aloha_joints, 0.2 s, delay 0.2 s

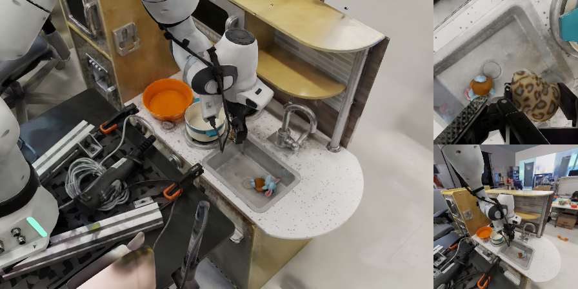R joints 9 52 -8 -111 20 163 14, 580 -9 168, 1 1 -100, 51 86 2, 51. Camera 7 -624 1136, 40 49 -77, 78 -63 0
[0.151, 0.916, -0.134, -1.936, 0.352, 2.849, 0.244, 0.58]

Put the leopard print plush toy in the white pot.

[0.443, 0.809, -0.198, -2.038, 0.403, 2.834, 0.567, 0.13]
